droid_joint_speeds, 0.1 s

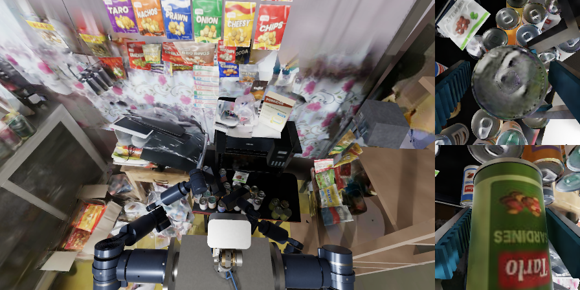R joints 120 -98 25 93 -7 -71 39, 455 -30 152, 67 41 -62, -53 85 -1, 52. L joints -128 -105 147 -88 -28 83 0, 458 -29 209, 21 -55 -81, -94 -35 -1, 60. Camera -94 42 1306, 62 -1 -79, 3 -100 3

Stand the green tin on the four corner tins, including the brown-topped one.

[0.00, 0.00, 0.00, 0.00, 0.00, 0.00, 0.01, 0.59, -0.07, 0.01, -0.05, -0.09, -0.06, 0.12, -0.02, 0.27]
